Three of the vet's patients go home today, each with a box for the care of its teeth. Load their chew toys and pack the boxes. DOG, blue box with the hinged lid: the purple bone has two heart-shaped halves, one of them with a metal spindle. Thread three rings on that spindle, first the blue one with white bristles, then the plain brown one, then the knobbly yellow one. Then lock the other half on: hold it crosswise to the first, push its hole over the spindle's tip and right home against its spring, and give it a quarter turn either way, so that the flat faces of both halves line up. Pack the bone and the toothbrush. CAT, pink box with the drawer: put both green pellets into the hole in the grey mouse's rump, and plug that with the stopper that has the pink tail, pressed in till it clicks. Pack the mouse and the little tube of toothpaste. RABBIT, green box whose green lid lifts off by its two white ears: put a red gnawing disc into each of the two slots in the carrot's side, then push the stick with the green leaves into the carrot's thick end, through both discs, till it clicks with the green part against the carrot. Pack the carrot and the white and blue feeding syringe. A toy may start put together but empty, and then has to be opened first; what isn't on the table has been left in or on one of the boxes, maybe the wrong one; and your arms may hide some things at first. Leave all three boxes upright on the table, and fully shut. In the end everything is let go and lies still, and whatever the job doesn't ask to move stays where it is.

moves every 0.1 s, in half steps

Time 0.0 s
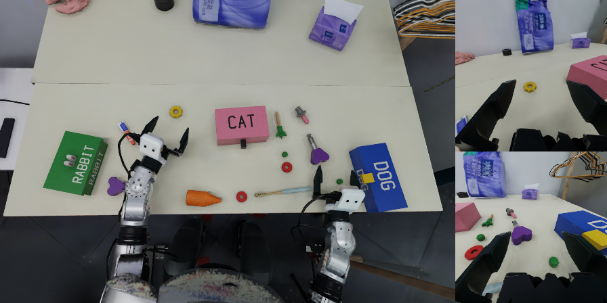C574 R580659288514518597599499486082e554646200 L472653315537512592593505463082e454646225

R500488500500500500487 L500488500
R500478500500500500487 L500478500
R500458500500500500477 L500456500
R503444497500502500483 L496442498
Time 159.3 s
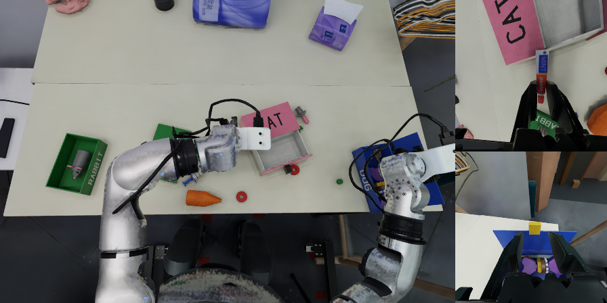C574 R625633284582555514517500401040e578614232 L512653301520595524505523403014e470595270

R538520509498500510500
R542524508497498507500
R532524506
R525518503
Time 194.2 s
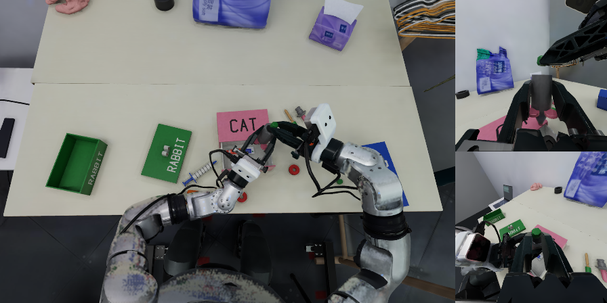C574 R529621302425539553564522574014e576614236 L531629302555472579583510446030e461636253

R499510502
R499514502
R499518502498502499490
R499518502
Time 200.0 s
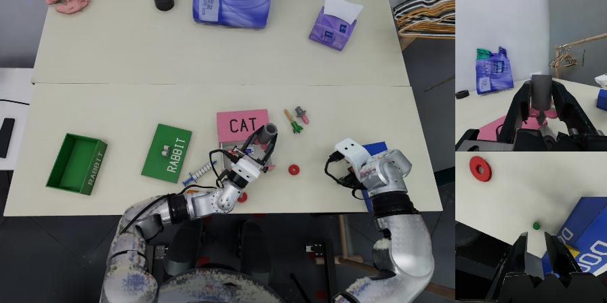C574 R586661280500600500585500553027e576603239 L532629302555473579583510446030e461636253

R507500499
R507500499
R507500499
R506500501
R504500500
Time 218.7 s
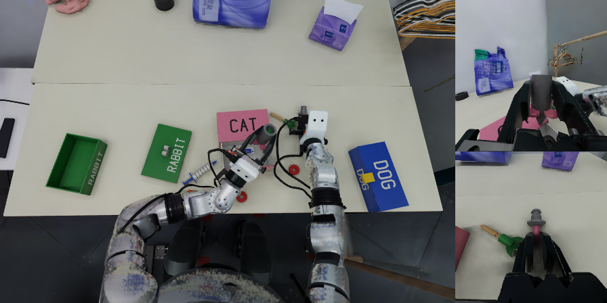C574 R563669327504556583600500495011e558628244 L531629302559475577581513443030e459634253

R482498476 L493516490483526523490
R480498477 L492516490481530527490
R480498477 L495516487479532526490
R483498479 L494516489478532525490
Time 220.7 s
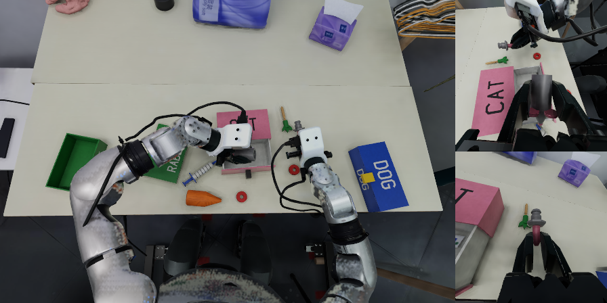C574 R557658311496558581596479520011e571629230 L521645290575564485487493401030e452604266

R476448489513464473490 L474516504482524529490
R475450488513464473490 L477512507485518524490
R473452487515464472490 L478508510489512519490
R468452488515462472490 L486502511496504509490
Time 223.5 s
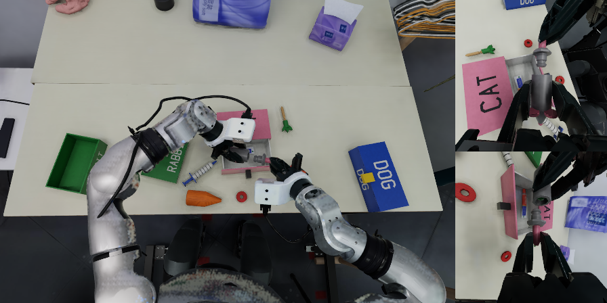C574 R533645289468566567495428569011e582607228 L517647290562572470476482405030e459602269

R492480507509496500490
R492480507509496500490
R492480507508496502490
R492482507506496501490
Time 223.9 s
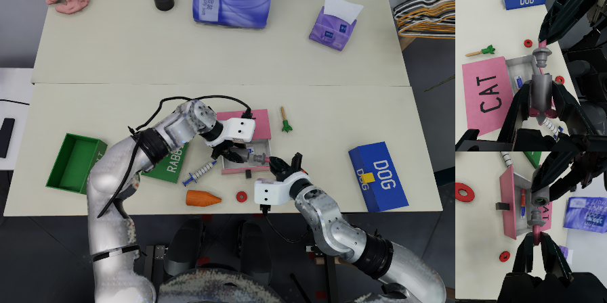C574 R532643289467565568494426567011e582607228 L517647290562572470476482405030e459602269

R495486506506496501490
R498492504
hold
hold
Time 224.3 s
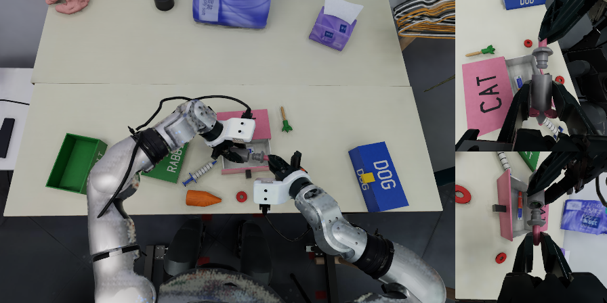C574 R531642290466564569493425566011e582607229 L517647290562572470476482405030e459602269

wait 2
R500504500501502503490
R496506500502502505490
R488508501
R482506501502498505490
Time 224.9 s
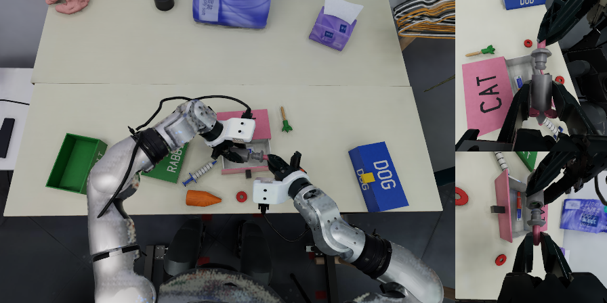C574 R531642290465562571495424564011e581608229 L517647290562572470476482405030e459602269

R479508502
R480510500
R478512501
R477506503
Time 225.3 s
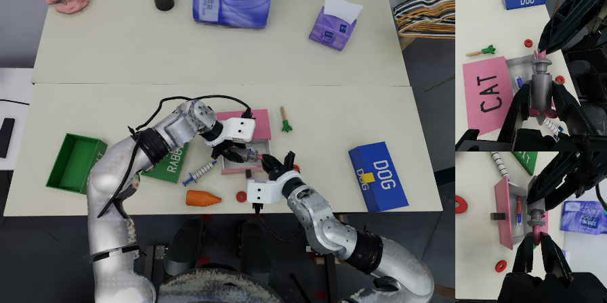C574 R527644291464561571496424564011e580610231 L517647290562572471476482405030e459602269

R481504502
R484504501
R484504501
R482504501
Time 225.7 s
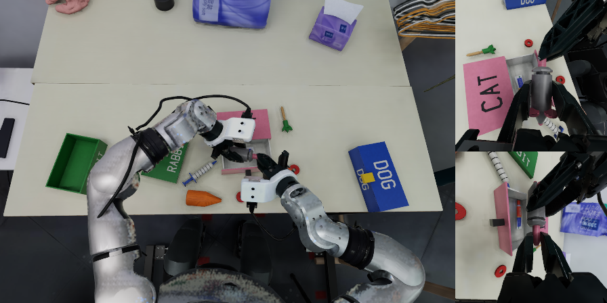C574 R525644291464561571496424564011e578611234 L517647290562573471476482405030e459602269

R482504501
R481504502
R486504502
R487502499
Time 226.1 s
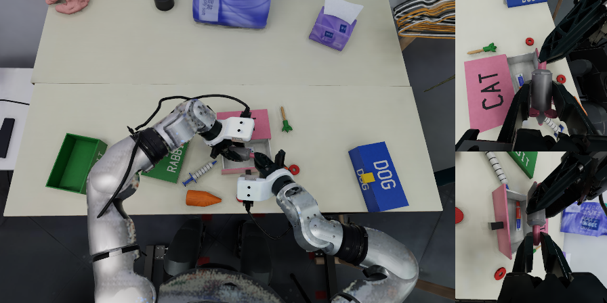C574 R523645292466561571497424564011e577612236 L516647291562573472477482404030e459602269

R488502497 L504498495
R488502497 L503500495
R488502497 L503500495
R488502497 L504498495
R491500496 L504498495
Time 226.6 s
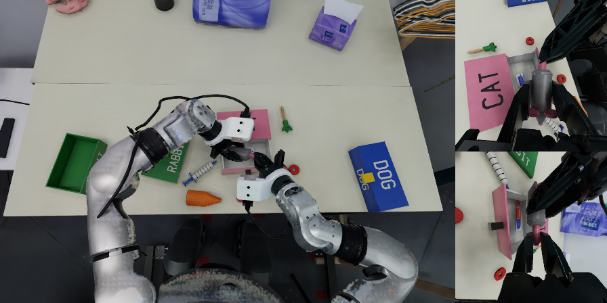C574 R523645292466561571496424564011e577612236 L516647291562574472478482404030e459602269

R493500497 L503498497
R493500497 L503498497
R493500497 L503498497
R495500497 L503498497
R495500497 L503498497
R495500497 L503498499
R495500497 L503498497
R495500497 L503498499
R495498497 L503496499
R495498497 L503496499
R495500497 L503498499
R499498497 L501498498
R503498497 L500500500
R508498497500500500490
R512498499
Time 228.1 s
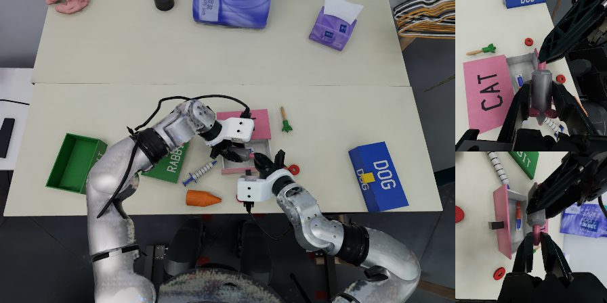C574 R523645292465561571495423564011e577612236 L516647290562573471476482405030e459602269

R510500498
R509500500 L497502503
R506500501 L497502503
R506500501 L497502503
R506500501 L497502503
R506500501 L497502503
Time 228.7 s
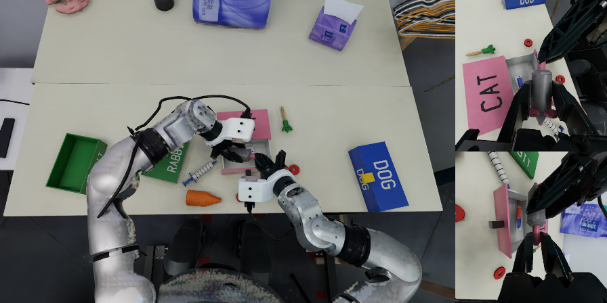C574 R524645291465561571495423564011e577612235 L517647290562572471476482405030e459602269

R506500501 L497502503
R506500501 L497504503
R506500501 L497504503
R506500501 L497502503
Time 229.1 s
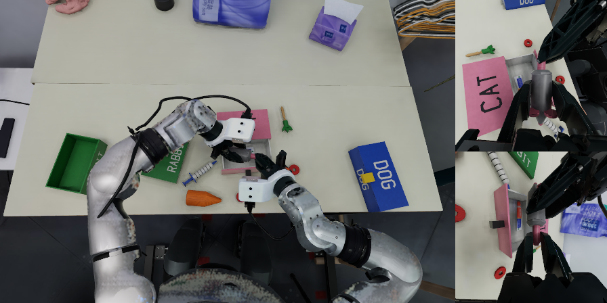C574 R524644291465561571496424564011e578612235 L517647290562572470475482405030e459602269

R504500502 L497502503
R504500502 L497502503
R504500502 L497502503
R502500501500500500517 L497502503
R502500501500500500517 L497502503
R507496494498500499513
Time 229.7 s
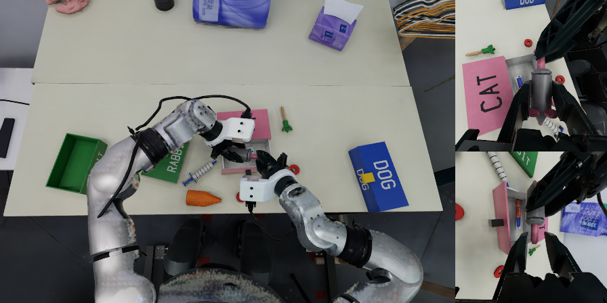C574 R525644292465561571496423564026e578611234 L517647290562572470476482405030e459602269

R510492487
R515484476
R517478468
R515484467498504510500
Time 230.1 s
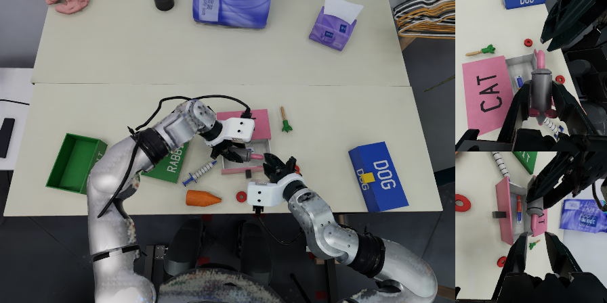C574 R529641288467562571497424565027e581609230 L517647290562572470476482405030e459602269

R509492471497510516500
R502502477495520526500
R504506482496526529500
R503512484494530532500
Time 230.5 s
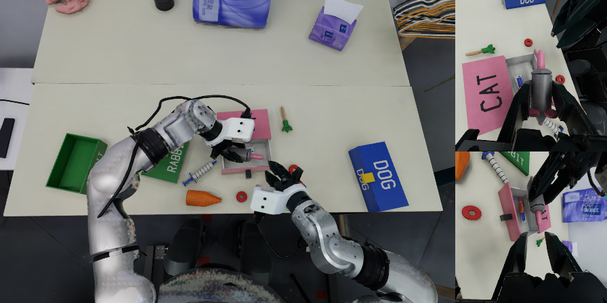C574 R530642284467559574516427566027e582612226 L517647290562572470476482405030e459602269

R503512484496530533500
R504512486496530533500
R505512485494530532500
R504512486494530532500
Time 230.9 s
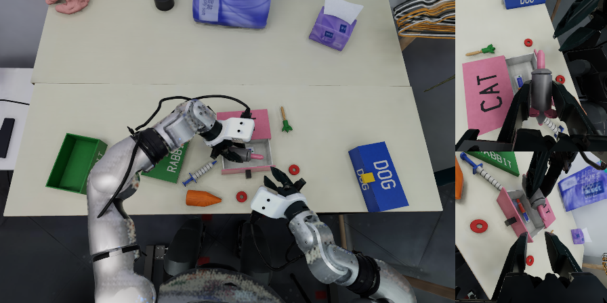C574 R531645282471556578543435563027e580621221 L516647290562572470476482405030e459602269

R505512485494530532500e490532473
R503514484494528532500 L504502502500496504490
R496518480493528534500 L506504501501494507490
R485520484495528535500 L512508503504490511490
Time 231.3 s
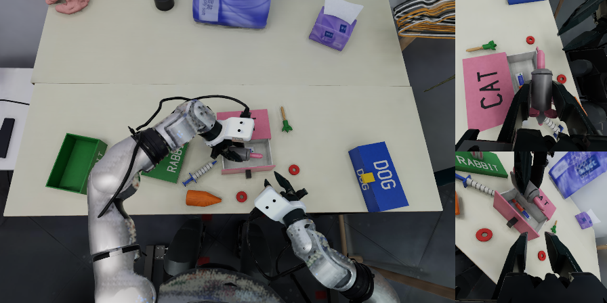C574 R532648280476553581567448554027e577628217 L516648291561574473480481404030e460602269

R479522488494528532500 L519506502507490514490
R476524489492528532500 L522506504509488515490
R478528490490528531500 L521506503506488516490
R479530488490528531500e457540478 L521508503506486516490
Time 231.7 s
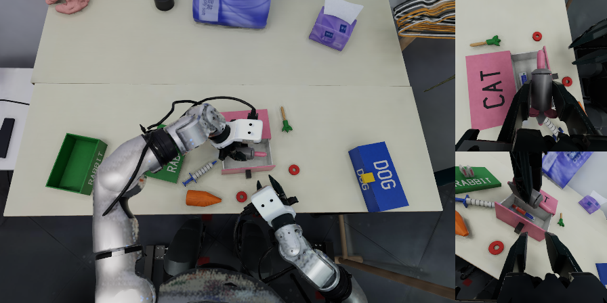C574 R529651279482551584584464540027e568638214 L519650292556581481489484402030e463600270

R476530489492528532500e458532476 L521506503506486516490
R468530488491526533500 L514504502505488513490
R465528486491524533500 L511502501503492508490
R472520489494516523500 L509500500502496505490
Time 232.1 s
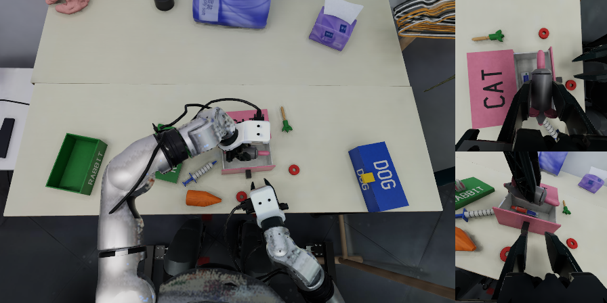C574 R526656278488552584595482525027e560644210 L521652293551585487497486401030e466600270

R476514491495512520500 L507498499
R477512492498510519500e484506486 L507496499
R474514490497510521500e484506486 L504496500
R472512489498510519500 L505496498
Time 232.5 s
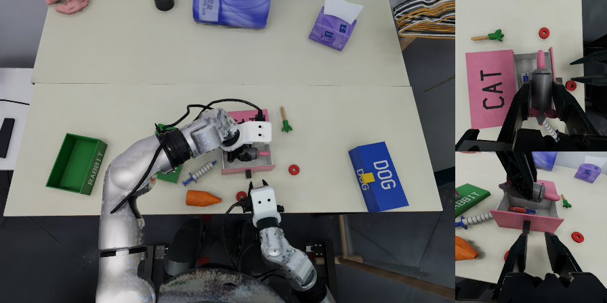C574 R526658278492552585598491515027e557645207 L522652293550586487497487401030e467599270

R468512488495508520500 L505494498
R468512488495508520500 L503496497
R476508491498504514500 L503498497
R480504491498500508500
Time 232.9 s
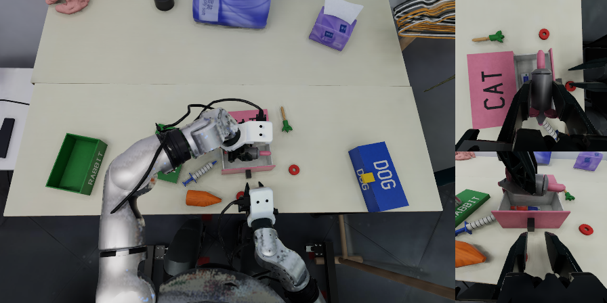C574 R524660278493553585600499508027e554646205 L522651293550586487497487401030e467599271

R482500492499496506500
R480500491500496504500
R480500491499496506500
R480500491500496504500
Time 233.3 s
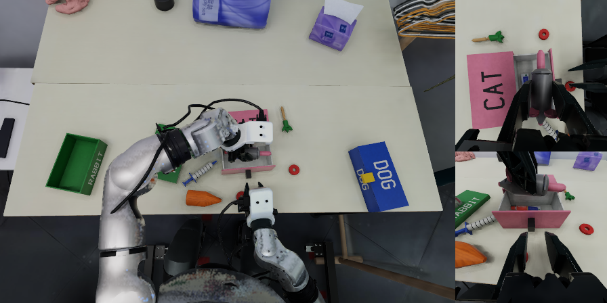C574 R523660277493553585600500508027e554646205 L522651293550586487497487401030e467599271

R484498492498496504500
R489496495
R495498497
hold
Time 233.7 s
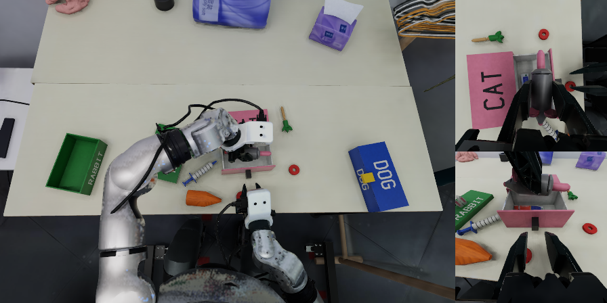C574 R522660277492553584600500509027e553647205 L522651293550586487497487401030e467599271

hold
hold
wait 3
L500506500
L500512500501498498490
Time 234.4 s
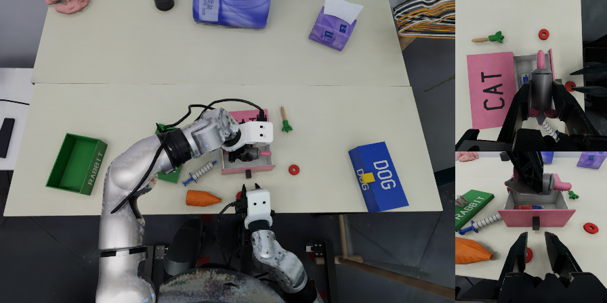C574 R521660276491553584600501510027e553647205 L522651293550586488497487401030e467599270

L499528502
L498540499
L497530501
L496530505
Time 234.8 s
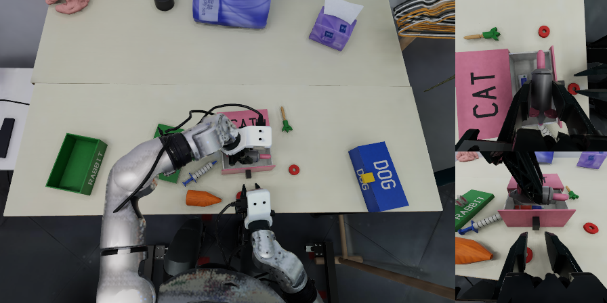C574 R521660276491553584600501510027e553647205 L523656292551585487497487401030e467602270

L497530503
L497532503
L493524506
L493522506
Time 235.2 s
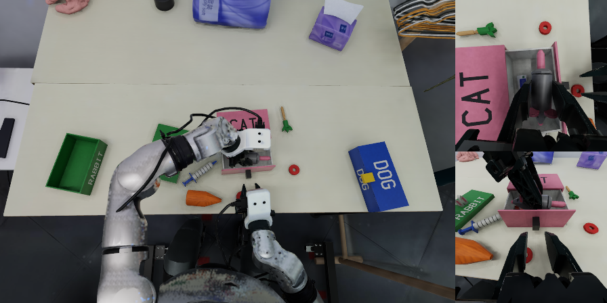C574 R521660276491553584600501510027e553647205 L523660292552585487497486401030e468605270

L494522504
L494524504
L494522504
L494520504
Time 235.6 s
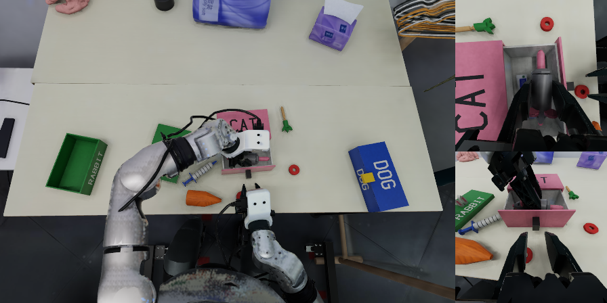C574 R521660276491553584600501510027e553647205 L523662292552585487497486401030e468606270

L495520502
L495516502
L495512502
L495508502
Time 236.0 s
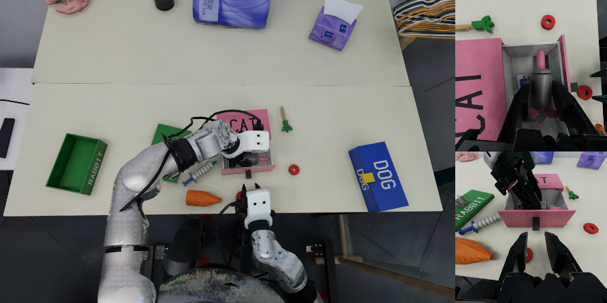C574 R521660276491553584600501510027e553647205 L523664292552585487497487401030e468607270

L493508501
L493508501
L495508502
L495506502
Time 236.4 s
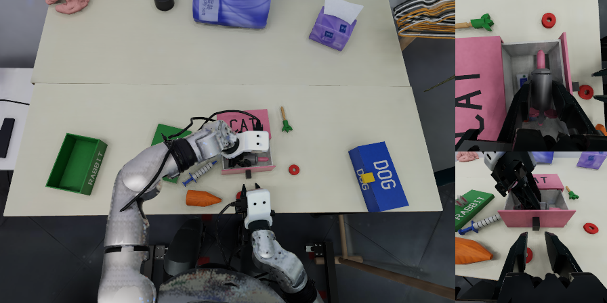C574 R521660276491553584600501510027e553647205 L523664292551585487498487401030e468607270

L497504503
hold
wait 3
L500500500498500499514
L500500500498500499508
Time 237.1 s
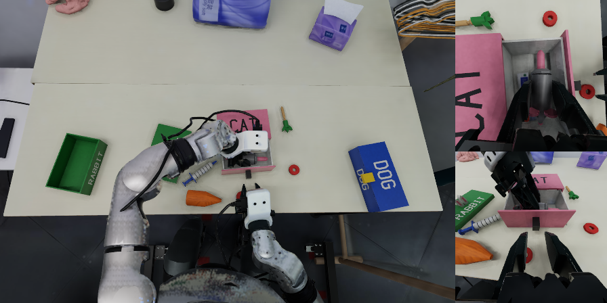C574 R521660276491553584600501510027e553647205 L523665292551585487498487401034e468607270

L500484500500500500506
L501470498
L502442496
L503420497
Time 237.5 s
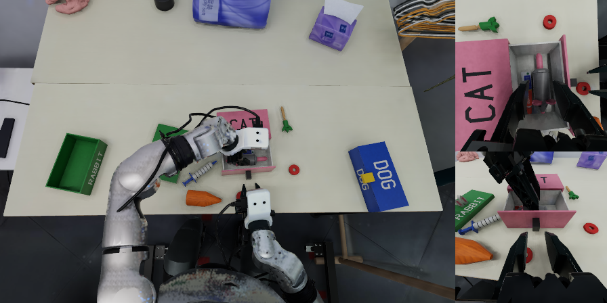C574 R521660276491553584600501510027e553647205 L522659293550586489498488401038e467604270

L489424491496492498500
L472438485496486498500
L450462479496476500500
L439478474497472503500
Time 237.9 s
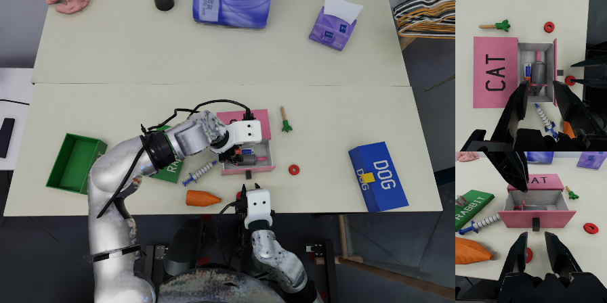C574 R521660276491553584600501510027e553647205 L516650293550586493507488401038e461598270

L449488472496476500500
L445496470495474502500
L440496472497472503500
L445494475497474503500
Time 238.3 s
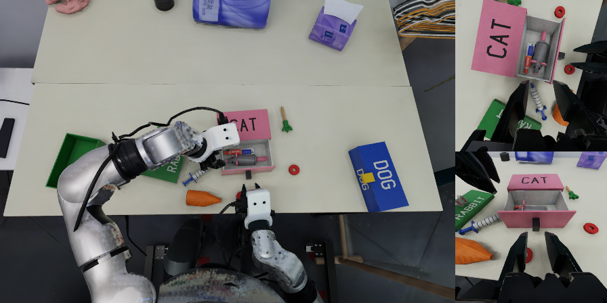C574 R521660276491553584600501510027e553647205 L503650289547588502528487405038e449598265

L450506475496472505500
L452518476495470506500e464524477
L463516481494476504500e473524481
L476516485496480505500
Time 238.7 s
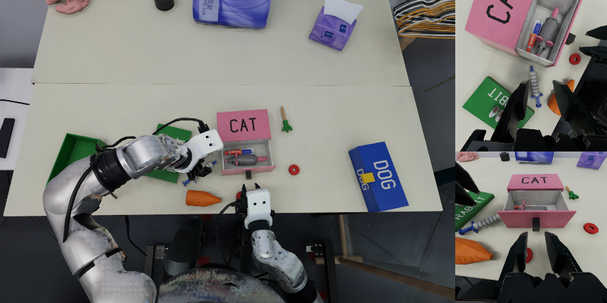C574 R521660276491553584600501510027e553647205 L494653286543590507544487411038e443601261

L479518493497482505500
L481524489495482506500
L486518491496486505500
L488514492497488503500
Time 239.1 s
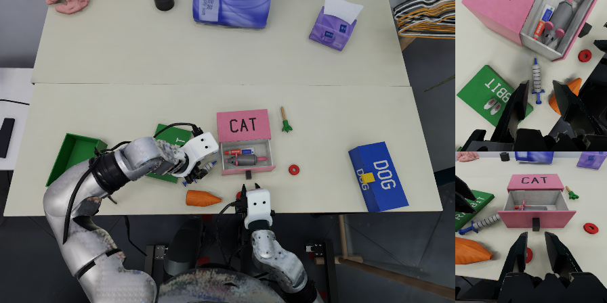C574 R521660276491553584600501510027e553647205 L491657285538592510552488416038e442604260

L491512491497490503500
L492512494497490503500
L492510494497490503500
L494508493496494500500
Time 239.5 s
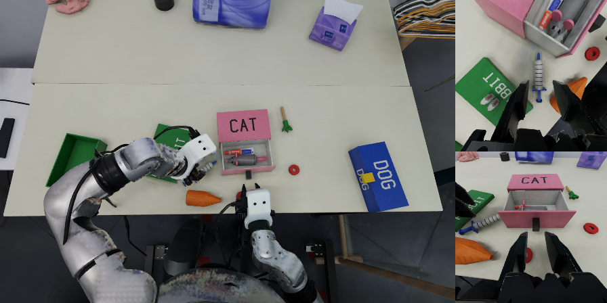C574 R521660276491553584600501510027e553647205 L489659284535593511557489419038e441605260

L496508494496494500500
L494510495497492501500
L495508496497494501500
L501504494
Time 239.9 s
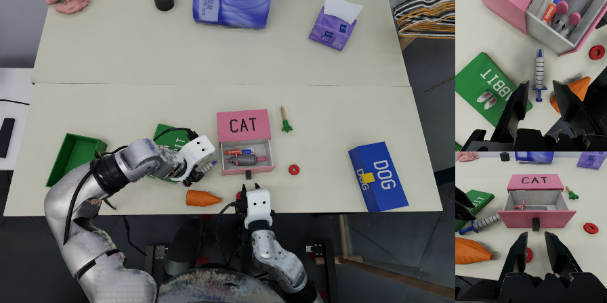C574 R521660276491553584600501510027e553647205 L488661284533594511560489420038e441605260

hold
L502500496
L502500496
L502500496
L502500496
hold
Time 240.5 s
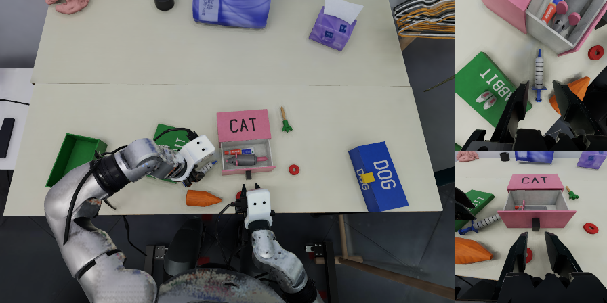C574 R521660276491553584600501510027e553647205 L488661284533594511560488421038e441605260

hold
hold
hold
R500510509 L500508500500500500494
R498520519 L502516501500500500494
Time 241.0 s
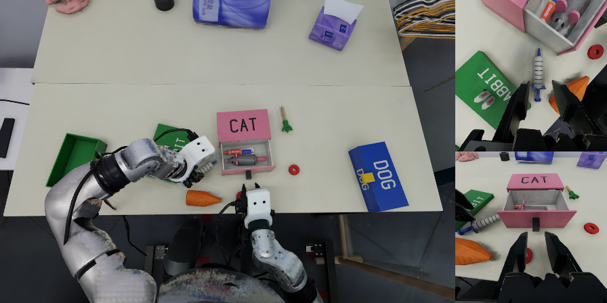C574 R521660277491553584600501510027e553647206 L489661283534594510560487421034e441606259

R498522532 L503530503501500498494
R497520540503500499500 L501540507
R496512542 L500538509
R497508540 L500532509
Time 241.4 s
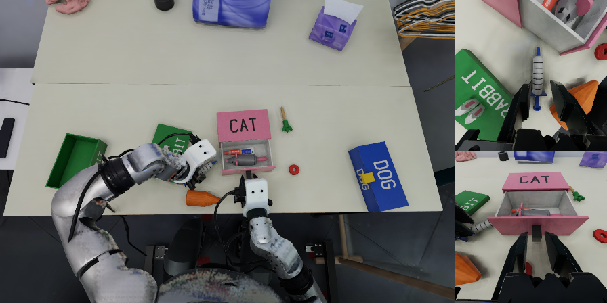C574 R520663284491553585599501510027e552647210 L490667283535593509560485421030e442609259

R497502545 L498524508
R501502551 L497516505
R498502556 L497508505
R499506555 L498504504
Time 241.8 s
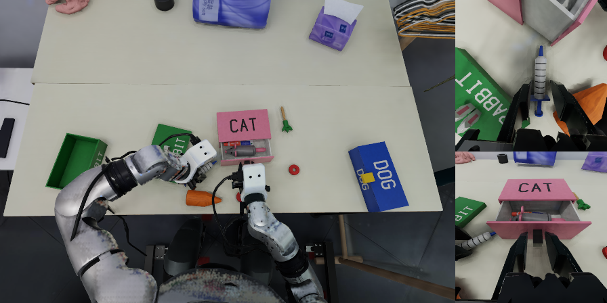C574 R519663293491552585600501510027e550647218 L490670283535593509560485421030e442610259

R500506538 L498504504
R500504533 L497502501
R500500533 L497502503
R498496537
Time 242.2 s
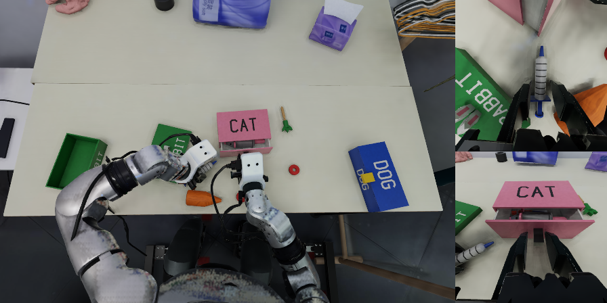C574 R519664299491553584599501510027e549646223 L490670284535593510560486421030e442611259

R501498527
R503498523
R502496521
R503494523
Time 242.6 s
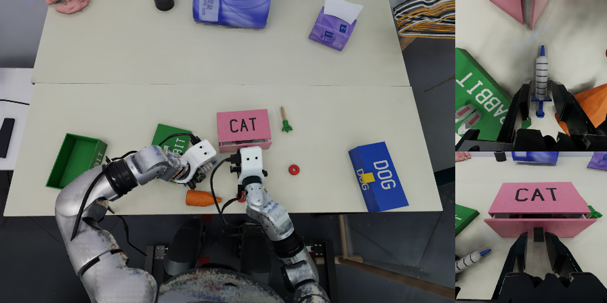C574 R518664302491554584599501510027e548645226 L490670284535593510560486421030e442611259

R502494519
R502494519
R502494521
R502492521
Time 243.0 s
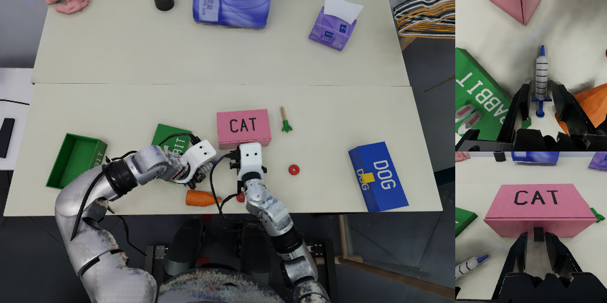C574 R518665304491554584600501510027e547644228 L490670284535593510560486421030e442611259

R502492514 L500500500500500500490
R505492509 L500500500502500501490
R505490509 L500500500502500501494
R503490508
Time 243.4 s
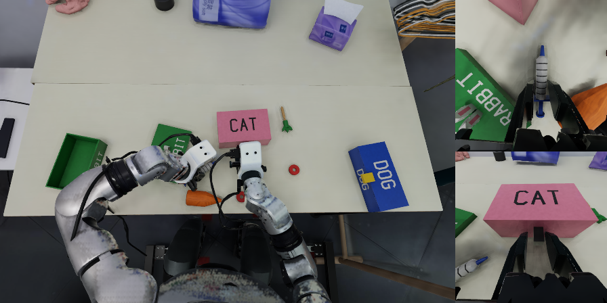C574 R518665305491554584599501510027e547644229 L490670284534593510560487421021e442611259

R503490508
R504492506
R502494505 L500500500500500500480
R501496503 L502500501500500500480
